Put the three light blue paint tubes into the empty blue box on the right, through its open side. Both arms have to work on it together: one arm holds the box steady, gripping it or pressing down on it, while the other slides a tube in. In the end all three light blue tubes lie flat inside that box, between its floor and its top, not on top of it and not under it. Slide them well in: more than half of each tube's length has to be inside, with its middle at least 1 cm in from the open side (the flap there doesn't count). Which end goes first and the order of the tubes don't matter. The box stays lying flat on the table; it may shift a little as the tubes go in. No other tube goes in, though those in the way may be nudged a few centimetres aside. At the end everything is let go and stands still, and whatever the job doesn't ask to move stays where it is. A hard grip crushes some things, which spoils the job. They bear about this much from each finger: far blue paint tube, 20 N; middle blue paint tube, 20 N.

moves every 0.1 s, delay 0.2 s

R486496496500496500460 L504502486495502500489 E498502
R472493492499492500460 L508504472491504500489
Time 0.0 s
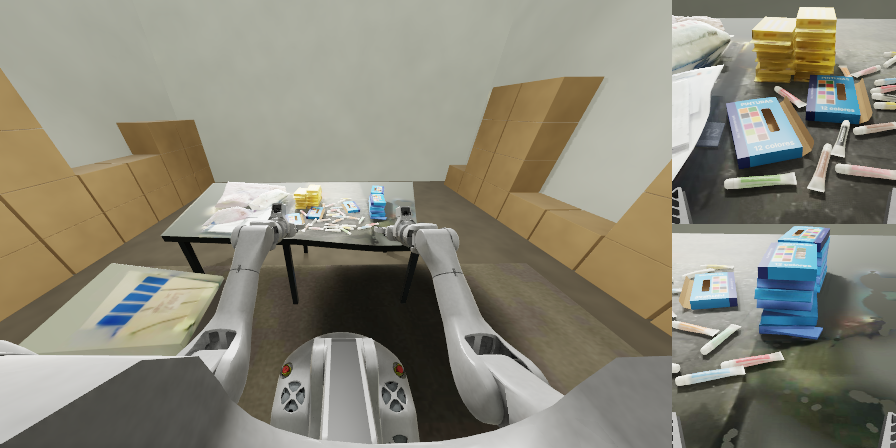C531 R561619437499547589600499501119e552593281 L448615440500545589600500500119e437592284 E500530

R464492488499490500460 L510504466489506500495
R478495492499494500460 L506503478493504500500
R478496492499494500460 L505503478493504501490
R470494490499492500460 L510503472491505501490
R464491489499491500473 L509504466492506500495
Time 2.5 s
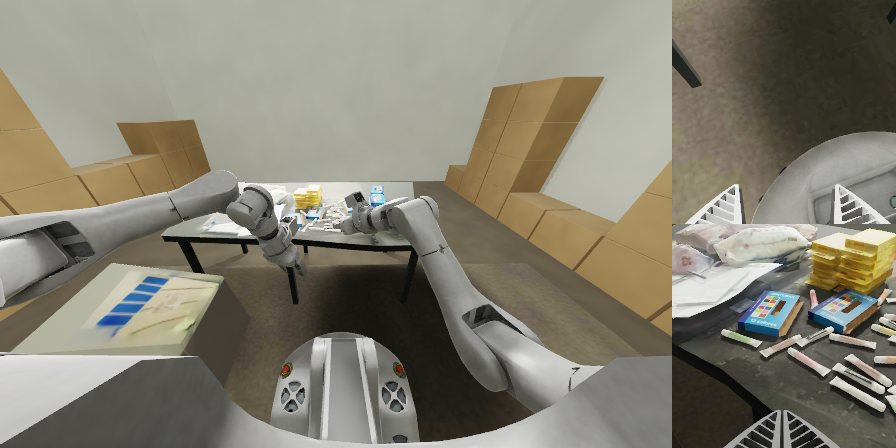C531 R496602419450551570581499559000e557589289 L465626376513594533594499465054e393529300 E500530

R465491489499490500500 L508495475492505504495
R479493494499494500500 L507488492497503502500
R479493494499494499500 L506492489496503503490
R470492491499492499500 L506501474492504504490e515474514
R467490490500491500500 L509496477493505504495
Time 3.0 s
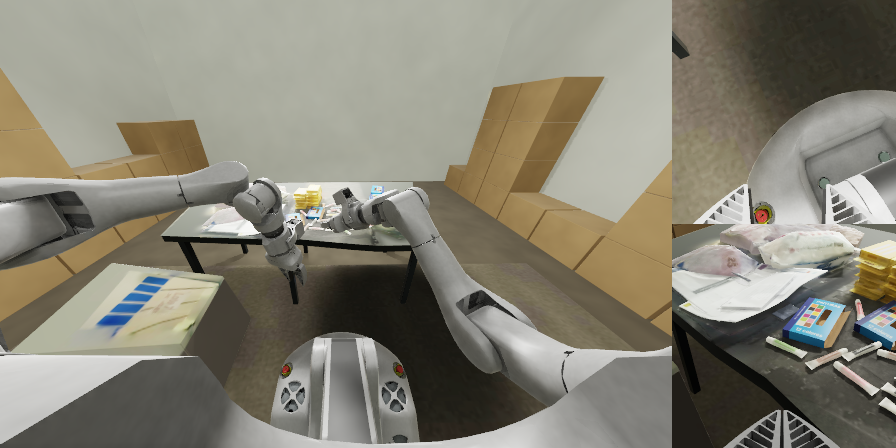C531 R484600415442553562573499568000e556586294 L467628362509598518591499459039e396519305 E500530

R478492494500494500500 L509492489497503502500
R481492495500495500500 L506497489497503502490
R481493495500495500500 L505500486496503503490e514483509
R481493495500495500500e502492509 L504500486496503503495e515481509
R484494496500496500500e503492509 L506495493497502502500
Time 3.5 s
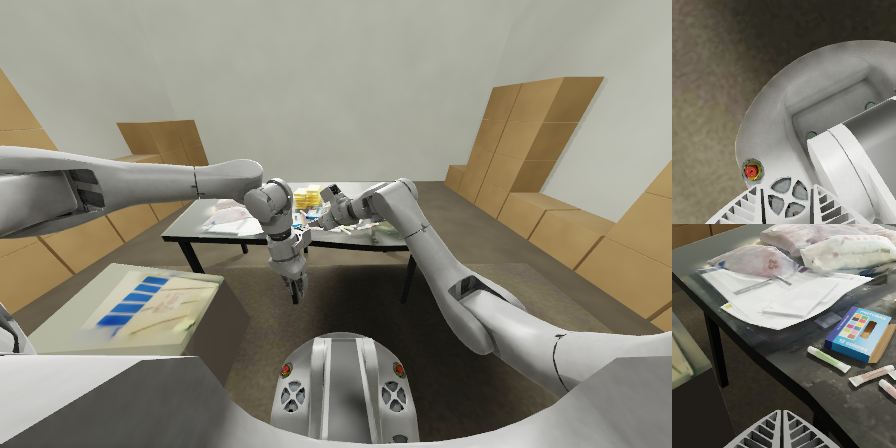C531 R472597411436554555565500576000e555583298 L469629351503600507588500453022e402511310 E500530

R491495500 L505496495
R493496500500498500500 L503499494498501501500
R492496498 L501501493498502501500e511483504
R492496498500497500500 L501500494498502501500e514479504
R491497497 L503494502500501501500
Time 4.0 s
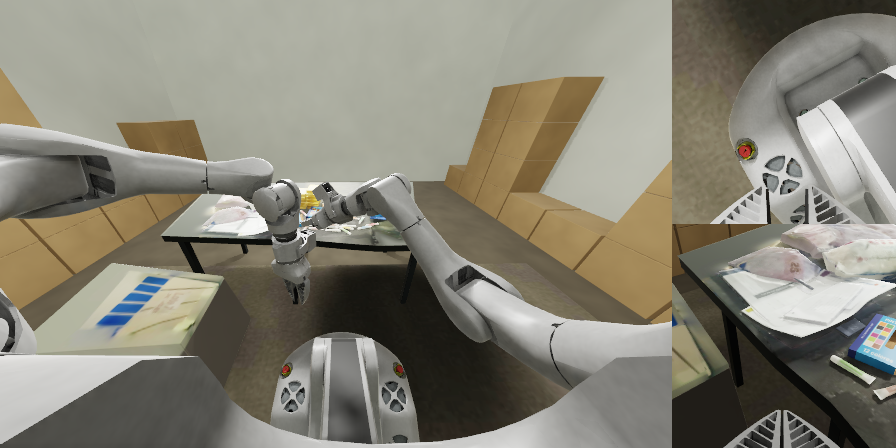C531 R467595410434554552562500579000e555580301 L471630345501600500587499451022e407506313 E500530

R492496498501498500500 L503496500
R493497498 L502500497499500501500
R496498499 L501500498e509487502
R498499499 Le508488501
R498499500 L502496505
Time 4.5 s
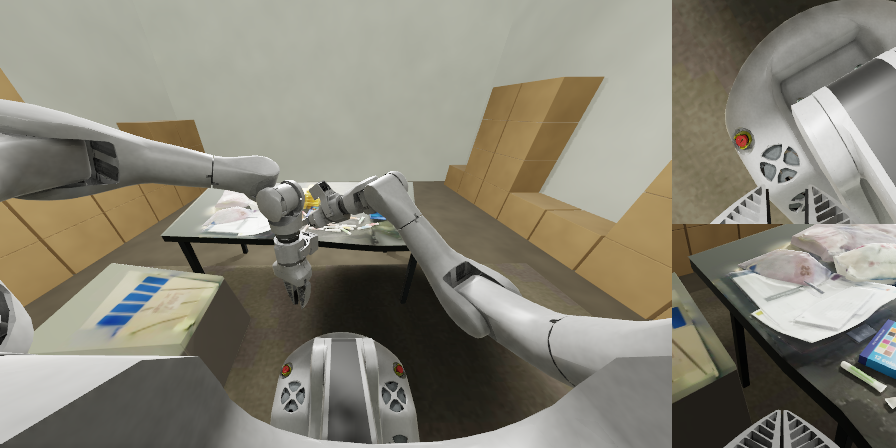C531 R464594409433554550559500580000e554579302 L471629343500600498586499450022e411501314 E500530

R498499500 L501498504
L501499502
hold
hold
hold
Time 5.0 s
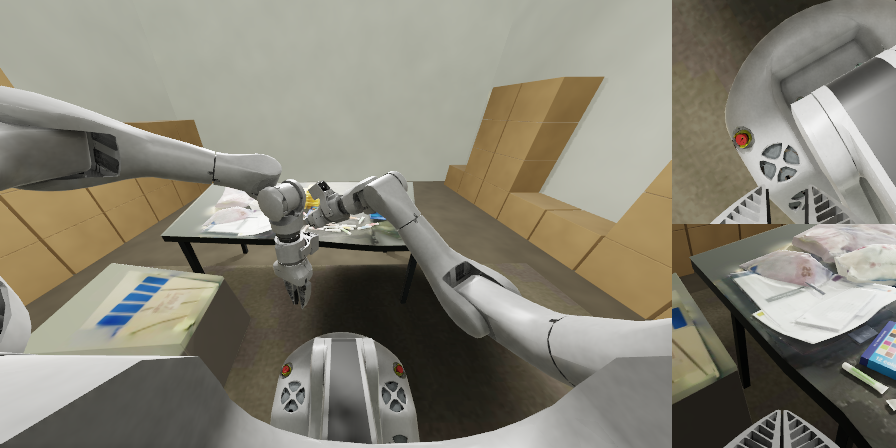C531 R463594409432554550559499581000e554579302 L472628345500600500586500450022e412499316 E500530

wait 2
B505501496
B510502491
B515502487
B519503485
B520504484
B521505484
B521505484
B521505484
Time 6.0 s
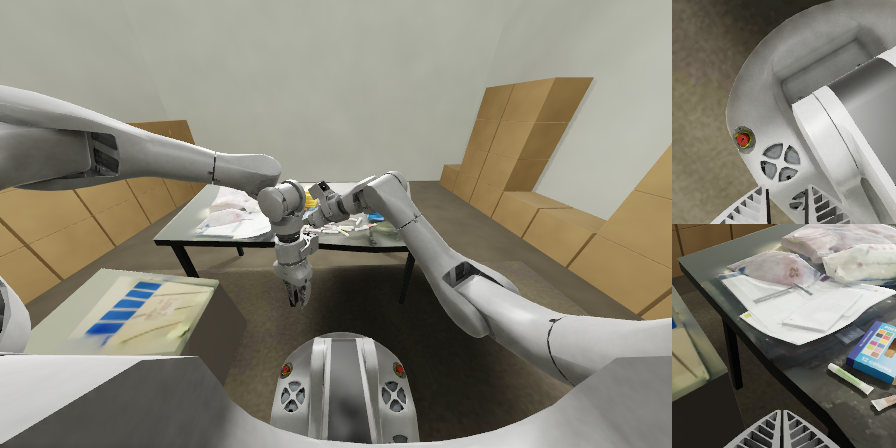C530 R460595406433554550559500581000e550580299 L468629342500600500586500450022e409500312 E500530

B521505484
B521505483
B521506483
B521506483
B521506484
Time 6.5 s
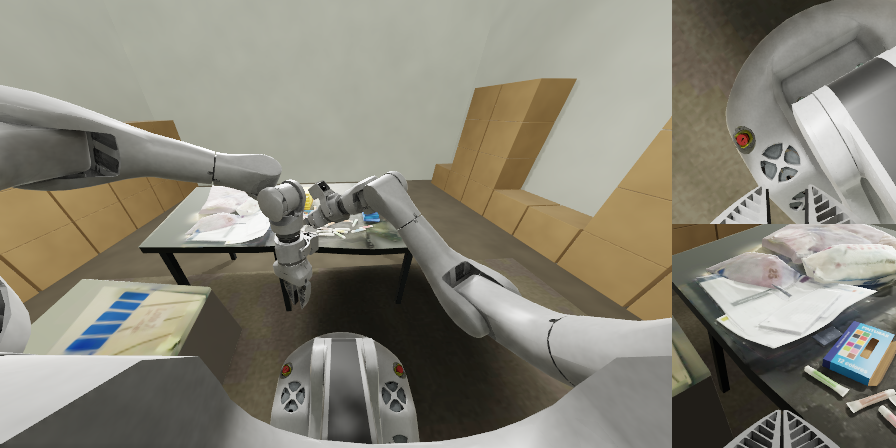C530 R466593410432554550559500581000e557577304 L475627346500600499587500450022e415497316 E500530

B521506484
B521505484
B521505484
B520505484
B520505484
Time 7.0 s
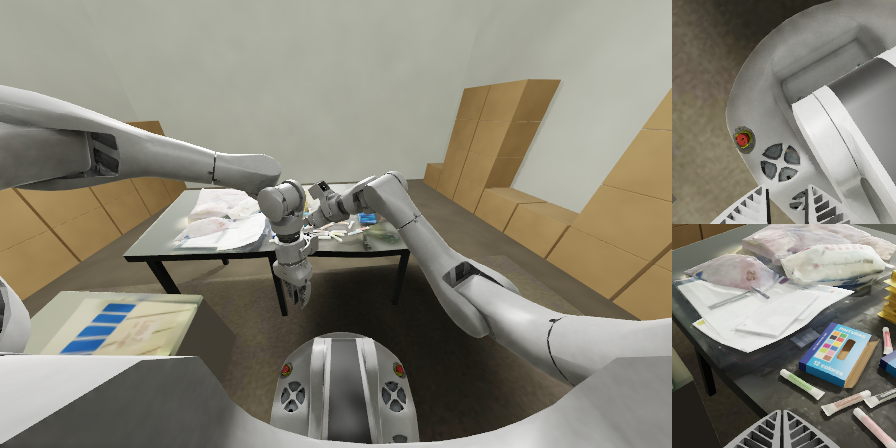C530 R463592411433554550560500580000e553577303 L471626347500600500586500449022e412497317 E500530

B520505483
B521505483
B521506483
B521506484
B521506484
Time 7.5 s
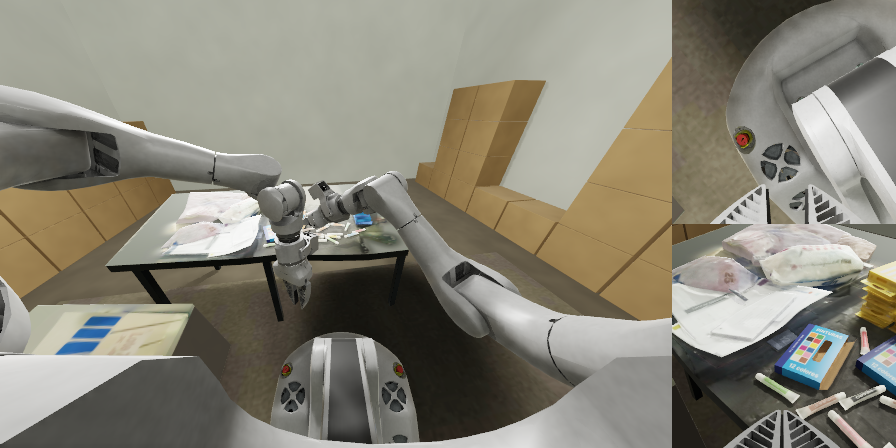C530 R465593410432554550559500581000e556578304 L474627346500600499587500450022e414498315 E500530

B521506484
B521505484
B521505484
B521505484
B521505484
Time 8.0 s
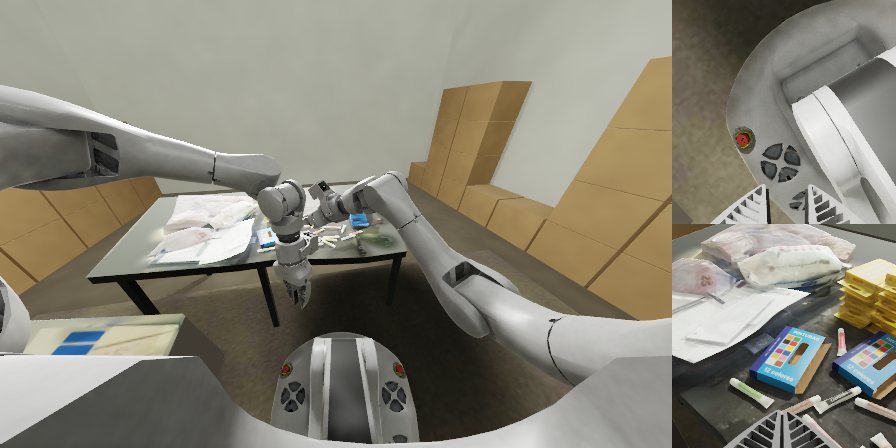C530 R468591409432554550559500581000e560576303 L477625345500600500587500450022e418496315 E500530

B520505483
B520505484
B520505483
B520505484
B521505483
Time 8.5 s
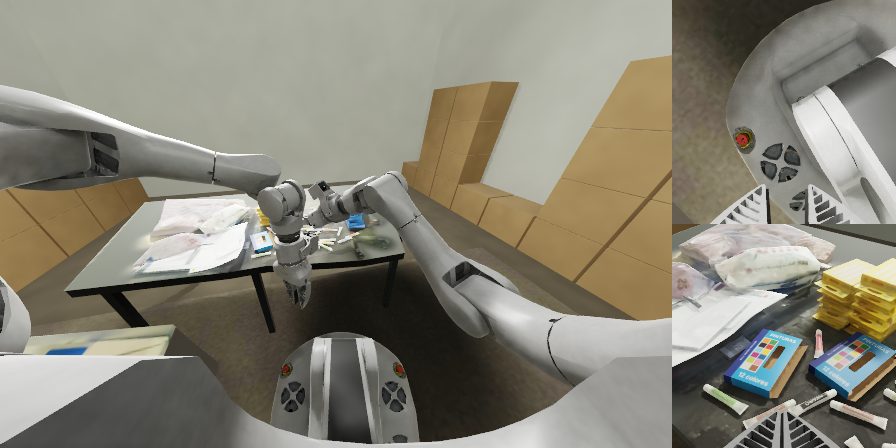C530 R461589407432554550559500581000e552573301 L470623343500600500587500450022e411493313 E500530

B521505483
B521504483
B521504484
B521504484
B521503484
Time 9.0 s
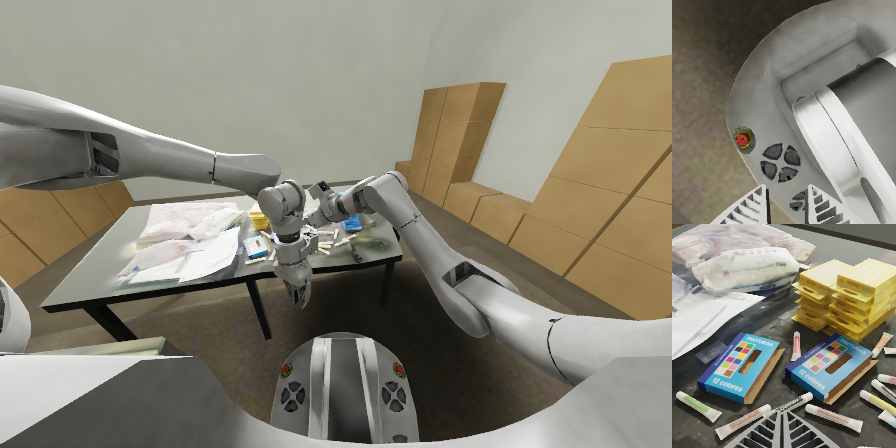C531 R465595410432554550559500581000e556580304 L473630346500600500587500450022e414500316 E500530

B521503484
B521503484
B522503483
B522502483
B522502483
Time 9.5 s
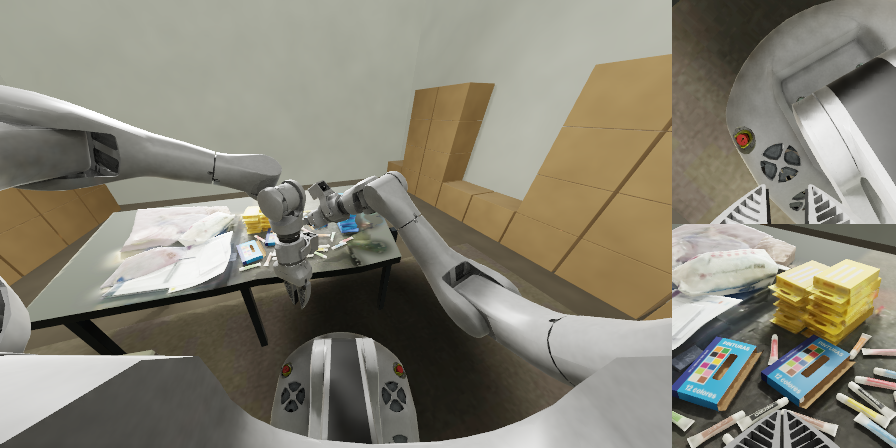C530 R464596411432554550559500581000e555581305 L473630347500600500586500450022e413501317 E500530

B522502484
B521502484
B521503484
B521503484
B521503484
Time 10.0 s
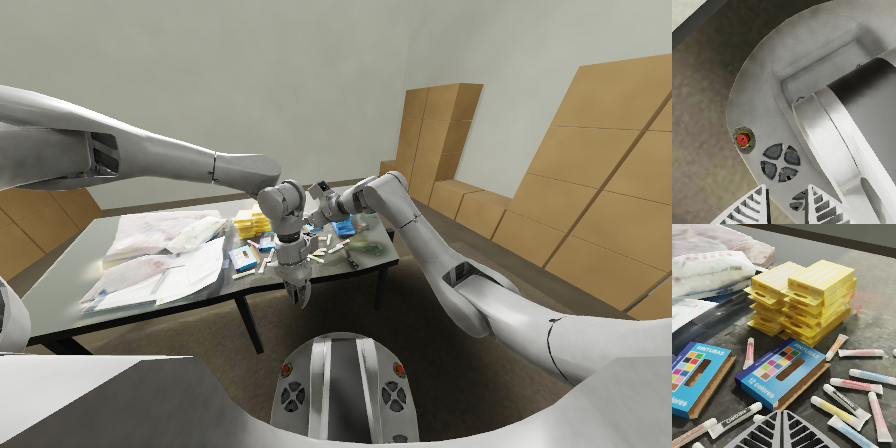C531 R464594412433554550560500580000e554579305 L472628348500600500586500449022e412499318 E500530

B522502484
B522502484
B522502484
B522502483
B521503483
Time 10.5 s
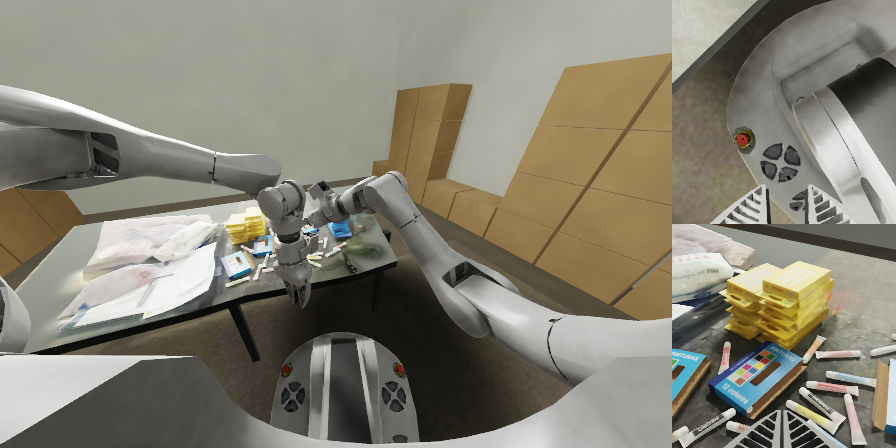C530 R463595411432554550559500581000e554580305 L471629347500600500587500450022e412500317 E500530

B521503483
B521503484
B521503484
B522502484
B522502484
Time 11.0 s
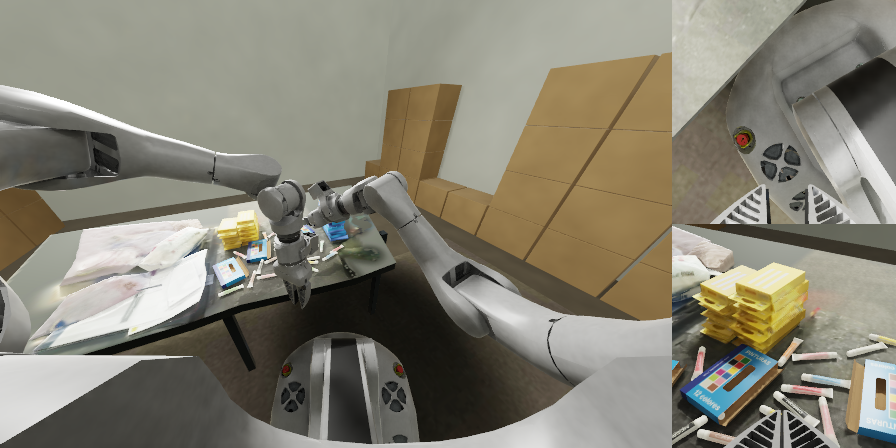C530 R464592410432554550559500581000e555577304 L472626346500600500586500450022e413496316 E500530

B522502484
B522502484
B522503484
B521503484
B521503483
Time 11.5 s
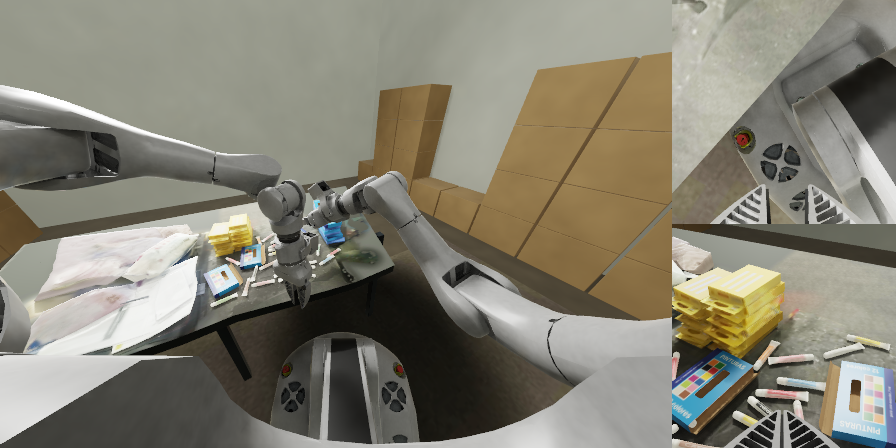C531 R464593411432554550559500581000e555578304 L473627347500600500587500450022e414498316 E500530

B521503483
B522503483
B522503484
B522502484
B522502484
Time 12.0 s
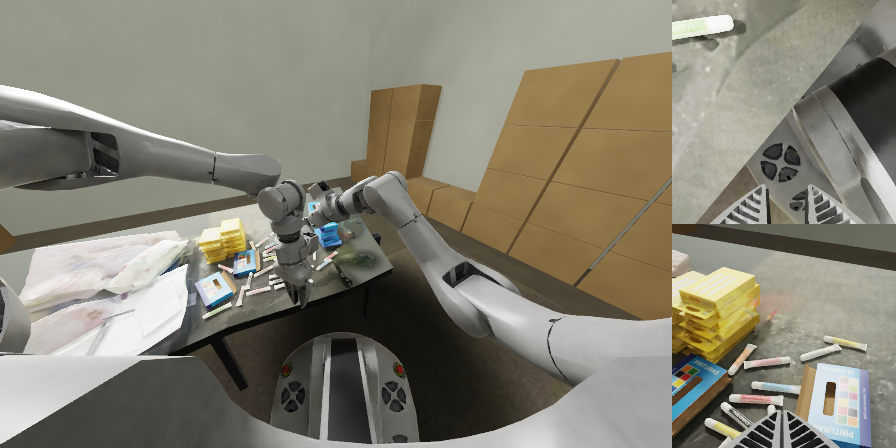C532 R462596404433554551560500580000e552581297 L470630340500600500586500449022e410500311 E500530

B522502484
B522503484
B522503484
B522503484
B521503484
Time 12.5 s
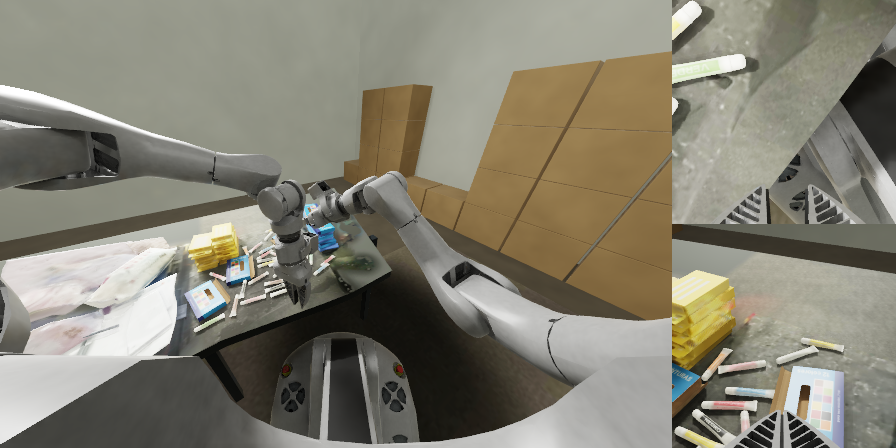C531 R462594410433554551560500580000e551579302 L470628346500600500586500449022e410498316 E500530

B521503483
B521503483
B521503484
B522503484
B522503484
